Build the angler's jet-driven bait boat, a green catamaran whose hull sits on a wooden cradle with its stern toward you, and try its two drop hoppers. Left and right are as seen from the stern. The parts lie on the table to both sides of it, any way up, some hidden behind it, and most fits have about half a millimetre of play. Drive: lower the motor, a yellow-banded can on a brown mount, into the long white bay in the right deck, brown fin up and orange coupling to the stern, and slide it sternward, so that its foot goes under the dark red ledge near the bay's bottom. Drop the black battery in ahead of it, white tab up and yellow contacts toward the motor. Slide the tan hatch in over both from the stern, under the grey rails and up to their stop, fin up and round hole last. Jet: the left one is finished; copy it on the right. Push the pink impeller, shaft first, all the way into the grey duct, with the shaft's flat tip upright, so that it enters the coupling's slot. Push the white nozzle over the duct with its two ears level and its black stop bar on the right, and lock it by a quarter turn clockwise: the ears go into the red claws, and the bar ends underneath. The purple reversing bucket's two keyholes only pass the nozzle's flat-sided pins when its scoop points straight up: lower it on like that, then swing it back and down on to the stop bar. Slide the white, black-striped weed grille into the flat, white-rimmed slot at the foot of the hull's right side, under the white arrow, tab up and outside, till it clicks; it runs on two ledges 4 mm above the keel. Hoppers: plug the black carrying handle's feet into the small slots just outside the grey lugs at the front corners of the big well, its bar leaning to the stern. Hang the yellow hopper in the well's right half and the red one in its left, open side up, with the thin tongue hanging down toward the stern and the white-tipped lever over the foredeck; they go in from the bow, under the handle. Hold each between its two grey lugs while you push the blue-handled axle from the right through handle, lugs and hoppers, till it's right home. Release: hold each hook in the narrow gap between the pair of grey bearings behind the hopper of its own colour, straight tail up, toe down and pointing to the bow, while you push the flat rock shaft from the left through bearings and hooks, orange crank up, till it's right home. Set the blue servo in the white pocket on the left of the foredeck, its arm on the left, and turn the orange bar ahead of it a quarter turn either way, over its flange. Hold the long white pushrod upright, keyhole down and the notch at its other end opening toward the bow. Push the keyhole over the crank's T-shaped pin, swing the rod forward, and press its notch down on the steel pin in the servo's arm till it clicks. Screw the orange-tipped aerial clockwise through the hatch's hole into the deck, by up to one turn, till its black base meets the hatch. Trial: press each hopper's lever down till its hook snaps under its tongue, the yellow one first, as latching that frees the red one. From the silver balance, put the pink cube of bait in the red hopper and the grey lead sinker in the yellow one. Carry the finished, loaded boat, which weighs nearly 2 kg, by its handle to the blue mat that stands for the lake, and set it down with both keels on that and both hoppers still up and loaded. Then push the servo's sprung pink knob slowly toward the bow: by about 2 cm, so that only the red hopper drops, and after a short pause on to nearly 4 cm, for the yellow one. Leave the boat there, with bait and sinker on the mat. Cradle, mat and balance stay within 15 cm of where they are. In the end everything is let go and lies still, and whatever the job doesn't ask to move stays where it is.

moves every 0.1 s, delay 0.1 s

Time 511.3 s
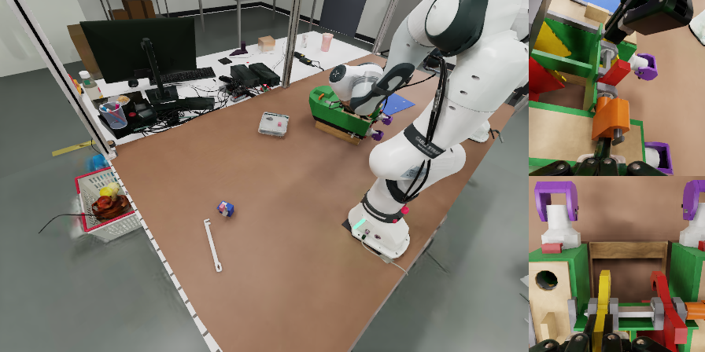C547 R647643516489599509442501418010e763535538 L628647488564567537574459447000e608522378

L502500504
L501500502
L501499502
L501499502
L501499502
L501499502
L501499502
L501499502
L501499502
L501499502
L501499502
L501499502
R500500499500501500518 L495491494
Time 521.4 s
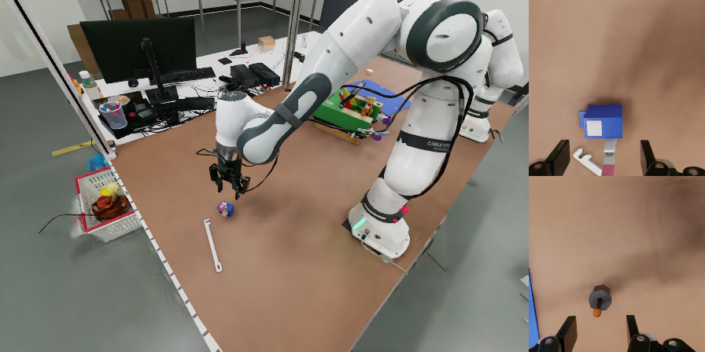C547 R638662613501600500413501451048e748563571 L477663371495599488591500458066e578528373

L503496504
L502496504
L501498503
L501499503
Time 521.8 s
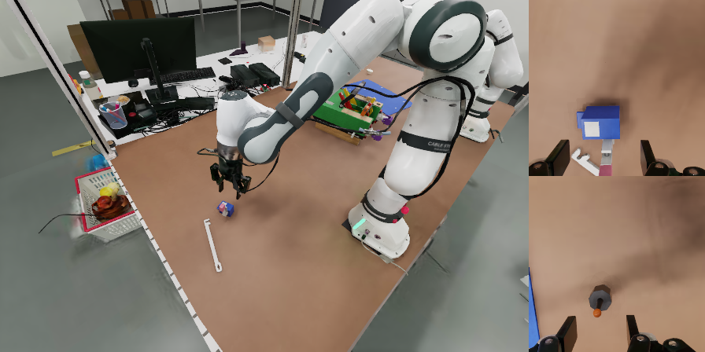C547 R638662613501600500413501451048e748563571 L477662371495599489590500457066e578527373

hold
hold
hold
hold
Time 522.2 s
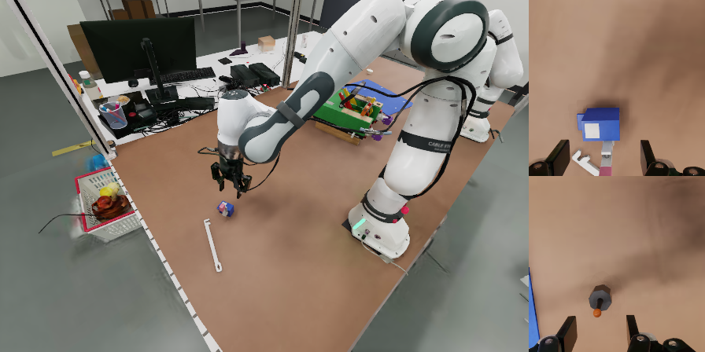C547 R638662613501600500413501451048e748563571 L478662371495599489590500457066e579527372

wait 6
R502506501500498501500 L495513498
R504511502500495501500 L491525496500498500500
R505517502500494500500 L487537494
R506520502500493500500 L483544493
R503525502500495500500 L482543493
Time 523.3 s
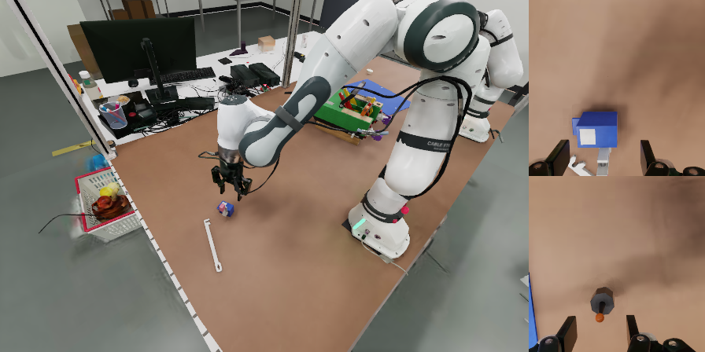C547 R640665613501600500414500448048e748563572 L478667371496599489591499459066e576529374

R500528502501496501500 L483537494
R498526502 L484527496
R497525503 L486520497
R496523503 L487515498
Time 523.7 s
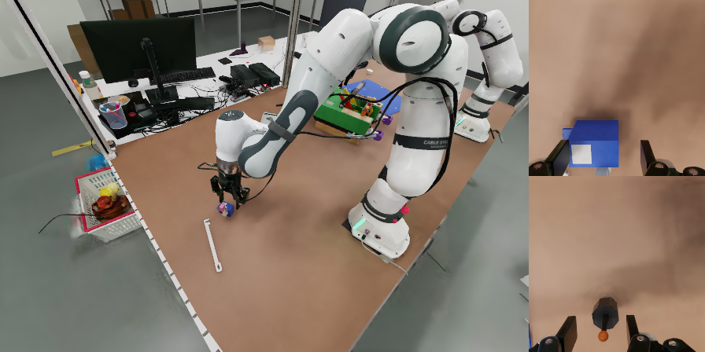C547 R641671613500600499416500446048e748564572 L476677370497599488591498460066e569533378

R496520504 L489515497
R495518504 L492516496
R495516504 L493516495
R495515505 L495515494
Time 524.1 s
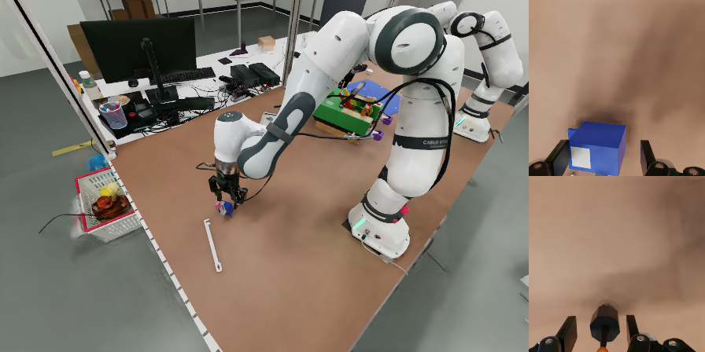C547 R641675613500600499416499446048e747566573 L474677370495599489591500459066e567534378

R495515505 L496515494
R495515505 L497515493
R495513504 L497515493
R495510504 L499514493
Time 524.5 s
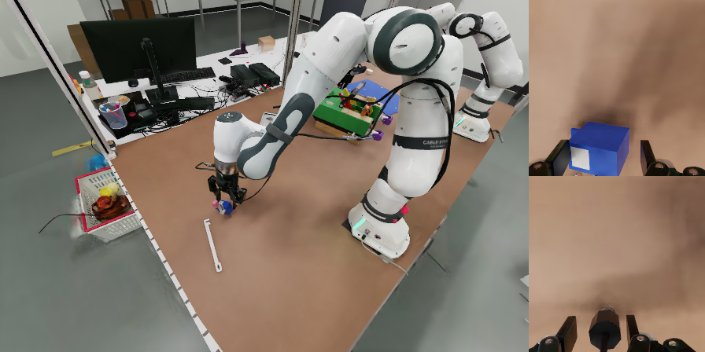C547 R641678613500600498416499446048e747567573 L473678371494599490591501459066e567535379

R495507504 L501512493
R495506504 L503509496
R495505504 L498500502
R495505503 L496495504
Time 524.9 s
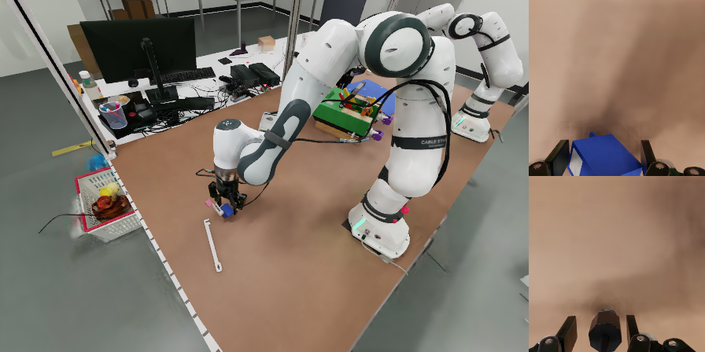C547 R641679613500600499416500446048e747568573 L474683368496599488591499459066e564537380

R495504502 L496495504
R495502501 L496495504
R495500500 L497495504
R496499500 L497495502
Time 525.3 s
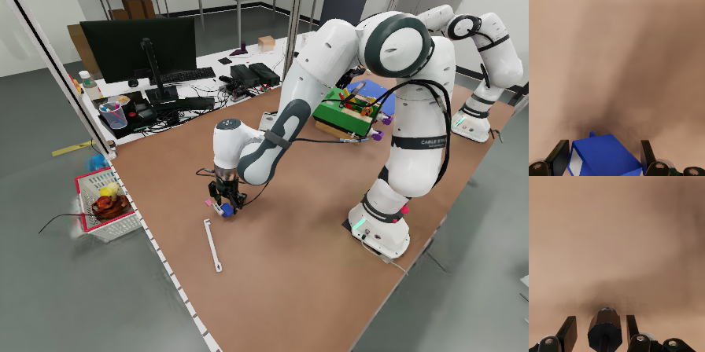C547 R641681614500600500417500445048e746569574 L474683368496599489591499459066e564537380

R498499499 L498495500
L499496500
L500496500
R502500499 L501497499
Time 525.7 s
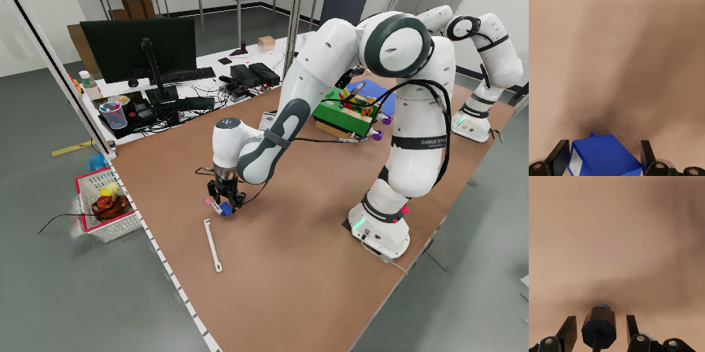C547 R639680614499600501417500445048e746569574 L473682369495599489591500458066e564537380

R503500499 L502497499
R503499500 L502497499
R503499500 L502498499
R503499500 L502498499
R502499500 L503499499
L503500500
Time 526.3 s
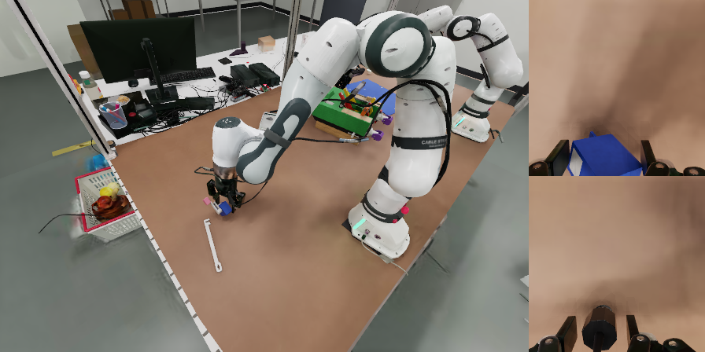C547 R640681614500600500417500445048e746569574 L473681369495599489591501459066e564537379

L504500500
L503500500
L502500500
hold
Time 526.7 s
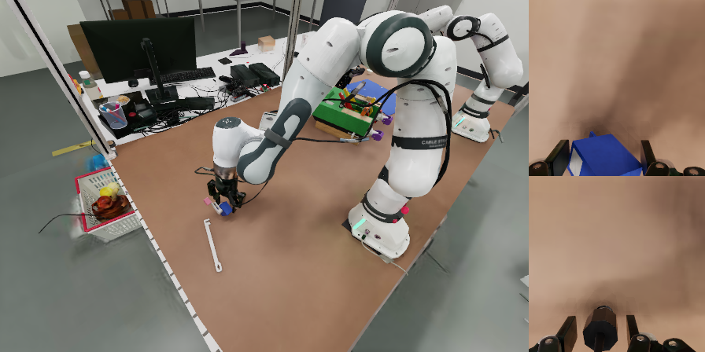C547 R640681614500600500417500445048e746569574 L473681369495599489591500459066e564537379

hold
hold
R501500499499500500460 L501500500499500500514
R501500499499500500460 L501500500499500500514
R500500499500500500460 L500503498499504500512
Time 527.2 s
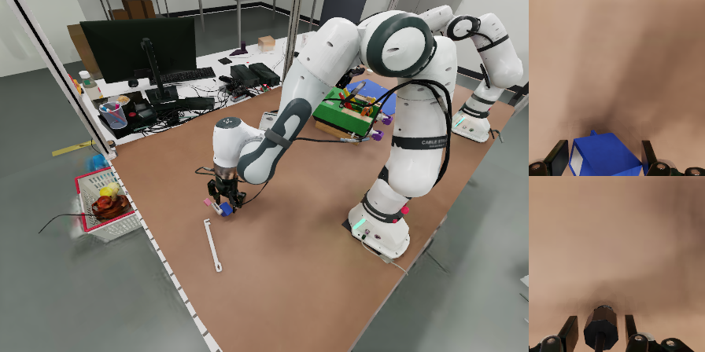C547 R640680614500600500417500445041e746569574 L473681369495599489591500459072e564537379

R500500500500500500465 L499506495499508500500
R500500499500500500472 L499510493500511500500
R500500499500500500472 L497512492500513500500
R500500499500500500472 L495514491500513501500
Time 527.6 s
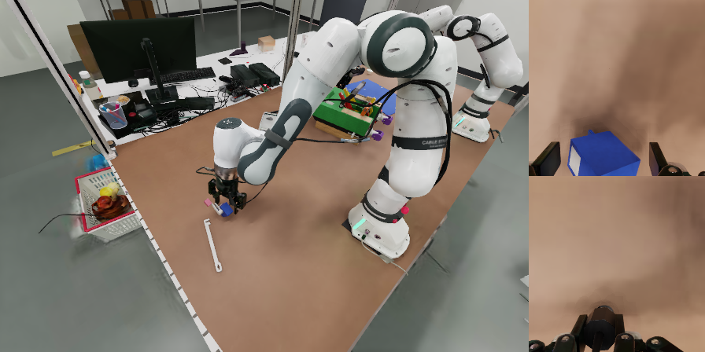C547 R640680614500600500417500445028e746569574 L474682368495599489588499453080e564536379

L494515491500514501500
L494514494500510501500
L495512496500506501500
L496510498500503501500
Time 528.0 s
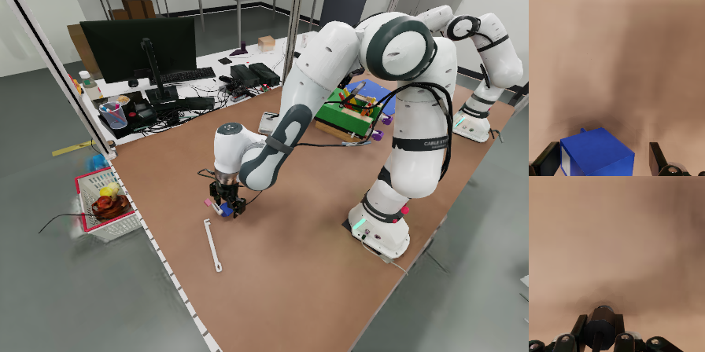C547 R640680614500600500417500445028e746569574 L474683366494599490582499443080e563537377

L497508498
L499506497
L499504496
L500502496
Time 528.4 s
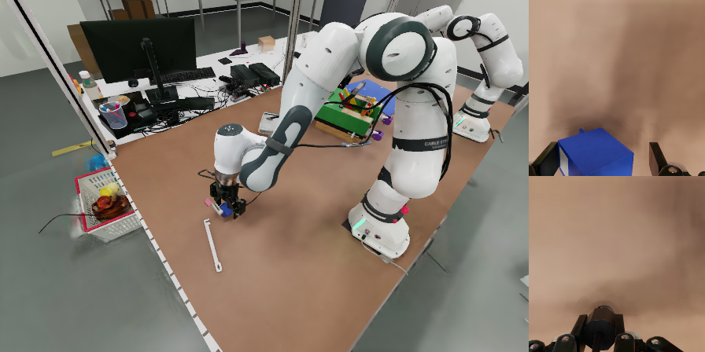C547 R640680614500600500417500445028e746569574 L474684365494599491582499442080e563537376

L501500496
L502498495
L503497494
L504495493
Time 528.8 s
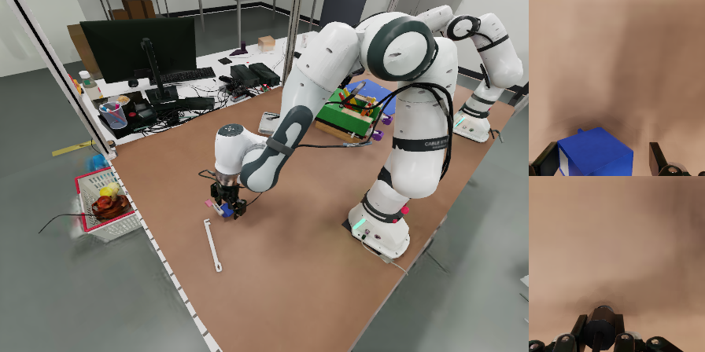C547 R640680614500600500417500445028e746569574 L475684365494599490582499442080e563537376

L505495493
L505494492
L505494492
L503496493
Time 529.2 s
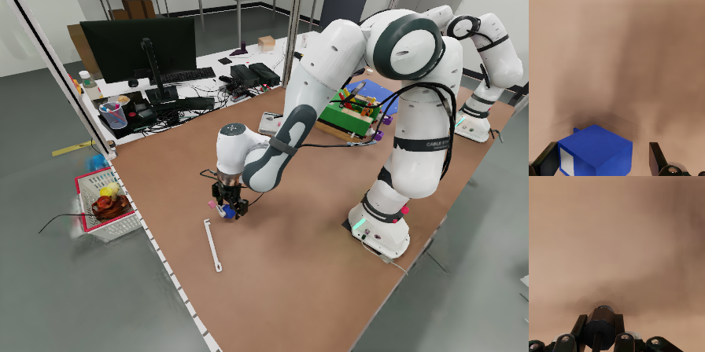C547 R640680614500600500417500445028e746569574 L476682364494599491581499442080e565535375

L502498495
L500500496
L499501496
L498501496
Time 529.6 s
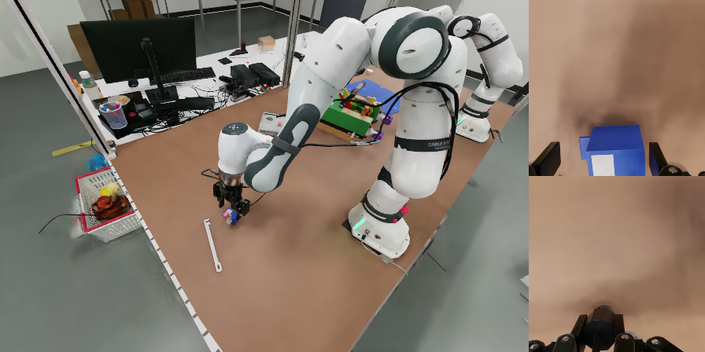C547 R640680614500600500417500445028e746569574 L477681363494599491581500442080e566534374

L498501496
L498501497
L498501498
L499501499
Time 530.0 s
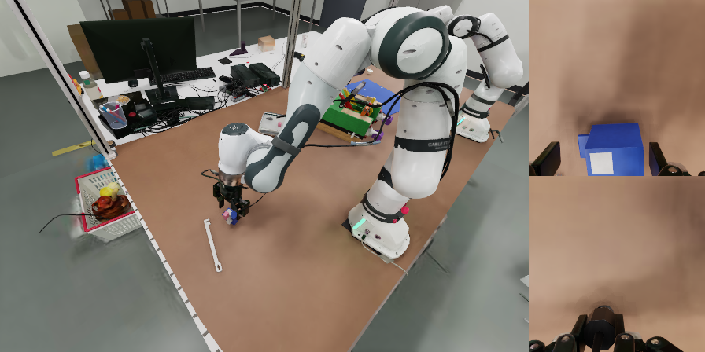C547 R640680614500600500417500445028e746569574 L477681363494599491581500442080e566534374

hold
hold
hold
R500500500500500500514 L501499498500499500500
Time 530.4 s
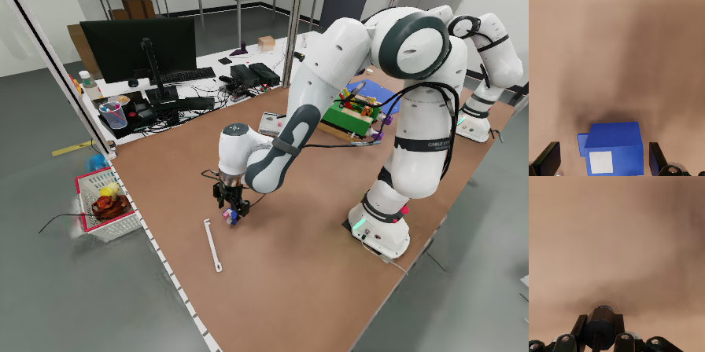C547 R640680614500600500417500445028e746569574 L477681362493599491581500442080e566534373

R500500500500500500507 L503497497499497500500
R500500500500500500507 L504497496499496500500
R500500500500493500500 L505496496500495501484
R499499500500485500500 L506496498500494501484
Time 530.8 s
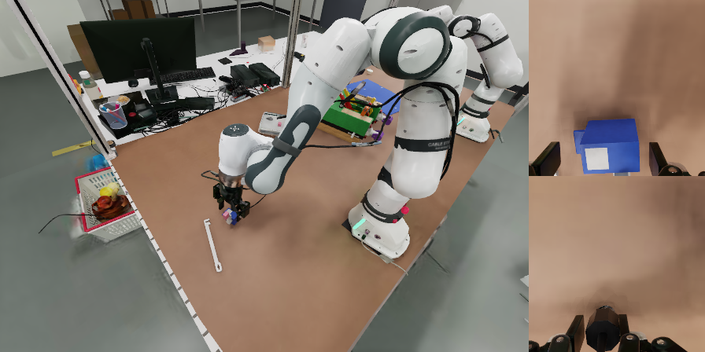C547 R640681614500600500417500444035e746569574 L477681361493599490582500442079e567534373

R499499500500487500500 L505499500500495501486
R499499500500491500500 L504502502500495500500
R499499500500495500500 L502502503500496500500
L501501504500497500500
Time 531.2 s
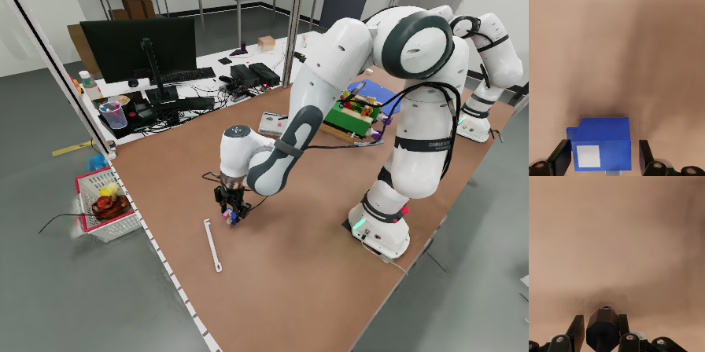C547 R640681614500600500423500436035e746569574 L479681360493599490583500444064e567533373

L500501504500497500500
L500501504500497500500
L500501504500497500500
L500501504500497500500
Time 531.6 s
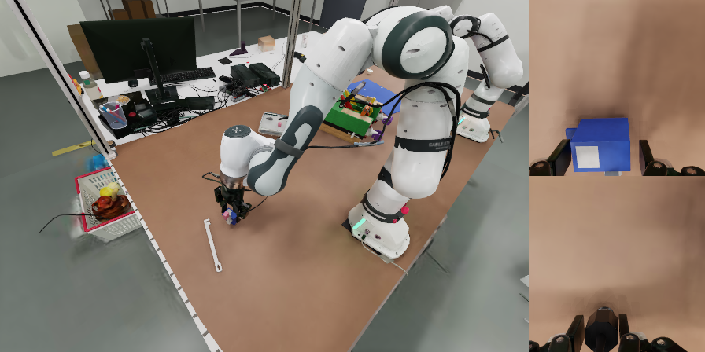C547 R640680613500600500424500435035e746569574 L479681360493599490583500444064e567533373

R501500502 L500501503
R501500502 L500501502
hold
hold
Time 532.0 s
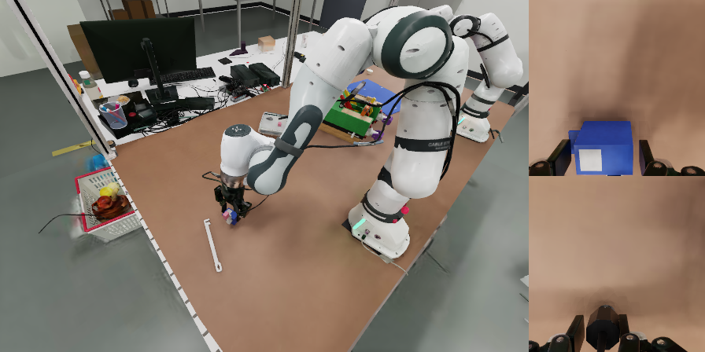C547 R640680614500600500425500434035e746569574 L479681361493599490584500446064e567533373

hold
hold
hold
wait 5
R499501500500500500465 L500499501500500500460
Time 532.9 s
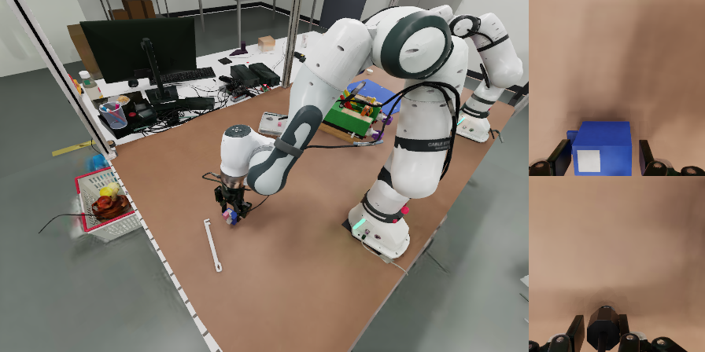C547 R640680614500600500425500434035e746569574 L479681360493599490584500446064e567534373

R499501500500500500465 L500499501500500500460
R499487500500500500467 L500485500500500500460
R499473500500501500473 L500470500500500500460
R497457489500499500473 L497458519501500500460
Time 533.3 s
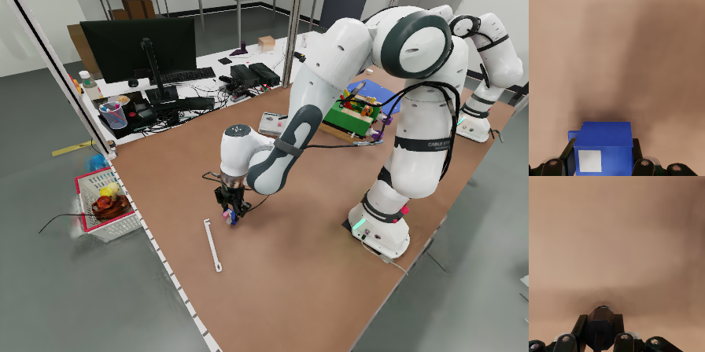C547 R640680614500600500425500434028e746569574 L479681360493599489584500446049e567534373

R496444478500497500473 L495450539502500500460
R497443470500496500490 L496453550502500500460
R499447467501496499490 L498459551
R502454467501496499490 L500466547
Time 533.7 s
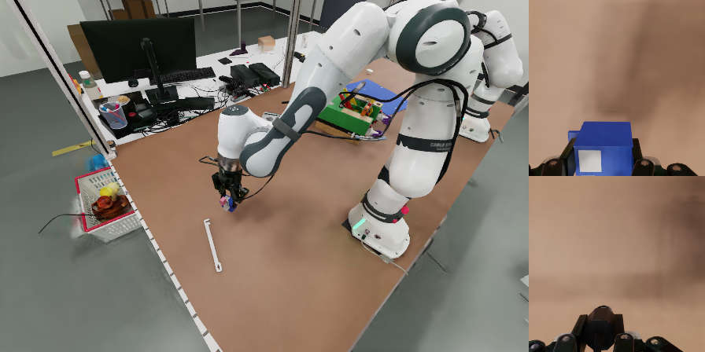C547 R637666609500600500427500432028e748564572 L476669370493599489584500446049e573530373

R505469476501497499490e511478492 L501476532
R507472476501497499490e512478493 L502478531501500499490
R508471476501498499490 L502477533
R508467473501498499490 L502474539501501499490
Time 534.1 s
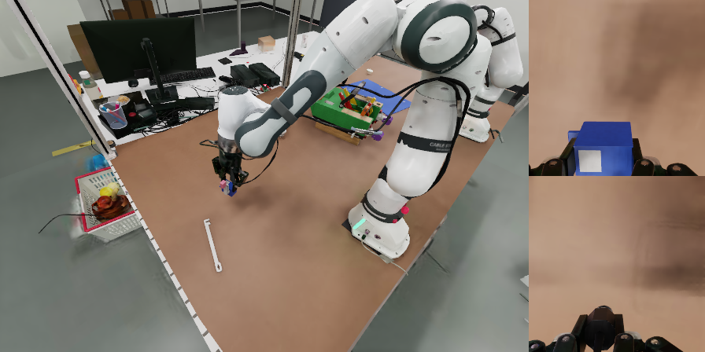C547 R636656600500600501430501428028e749559569 L475663381493599490584500446049e577528374

R508472479 L502477533
R509470476502499499490 L503476535
R510470474502498499490 L505476536
R510468469503498499490 L506475541
